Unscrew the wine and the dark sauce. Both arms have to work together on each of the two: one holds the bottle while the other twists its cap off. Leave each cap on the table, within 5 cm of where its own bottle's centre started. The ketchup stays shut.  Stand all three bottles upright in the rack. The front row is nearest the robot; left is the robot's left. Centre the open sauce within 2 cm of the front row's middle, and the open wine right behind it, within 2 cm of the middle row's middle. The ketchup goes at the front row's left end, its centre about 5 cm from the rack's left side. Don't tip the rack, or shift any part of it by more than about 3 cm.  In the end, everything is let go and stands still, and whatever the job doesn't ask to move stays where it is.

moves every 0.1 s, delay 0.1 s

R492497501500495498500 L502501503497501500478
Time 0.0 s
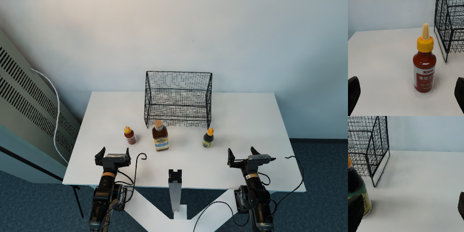C558 R572714336494527596600500506100 L427713340500532595600509497100

R485495502500490496500 L504502505493501499478
R474490504500483492500 L506502510489502499489
R467484506502479490500 L508499515488502498500
R458479507504475489500 L510499520487503497500
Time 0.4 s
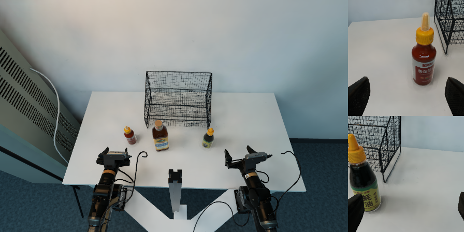C558 R566714336483530594598497519100 L428715341500542591599509496079

R452478508505473488500 L511500524486503496500
R445477508506472489500 L512501527486502496500
R441477508508472490500 L511502530487502496500
R436477508508474494500 L511503531489502496500
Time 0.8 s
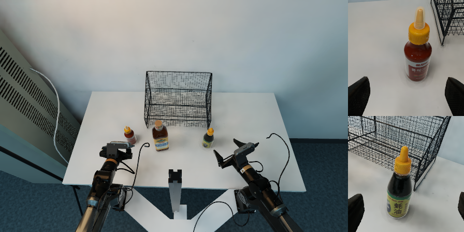C558 R550709339458532585586486549100 L431717348503558582600506492079

R432477509509476496500 L511503531490501496500
R430477509508479501500 L509502527493501497500
R428478510507482505500 L507501524495500497500
R428481510504486510500 L505500516
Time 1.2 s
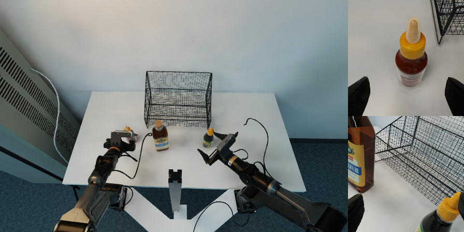C558 R529704342438530572569479569100 L434719356506567574600502490079

R428483510502488513500 L504498510
R432485510501491515500 L503497506
R435487509500493517500 L502497505
R442488508499495517500 L502497505
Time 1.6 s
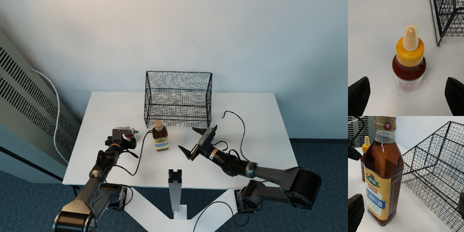C558 R506702346426522563562485577100 L435720358506569572599502490079

R447489508499496517500 L501496505
R458491507499498515500 L501496504
R465493506499499513500 L501496504
R479494504500500509500 L501496504
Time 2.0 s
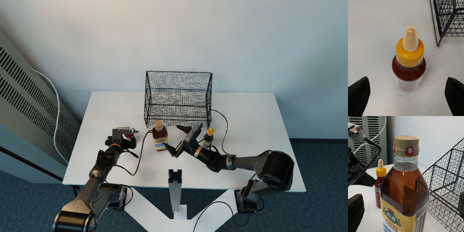C558 R489700349420511559559496580100 L435720358506569572599501490079

R490494503500500506500 L501497504
R497495502500500503500 L501497504
R498496502 L501496504
R498497502 L501496504
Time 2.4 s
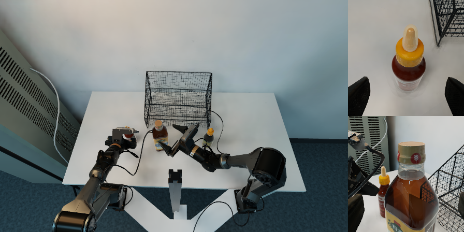C558 R486700350420507559559499580100 L435720358506569572599501490079

R498497501 L501497504
R498497501 L501497504
R498497501 L501497504
R498497502 L501497504
R498497502 L501497504
R498497502 L501497504
R498498501 L501498503
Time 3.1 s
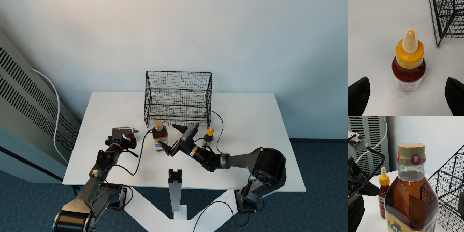C558 R486699350420507559559500580100 L435719359506569573599501490079

R498498501 L501498501
R498498501
R499498501
R499498501
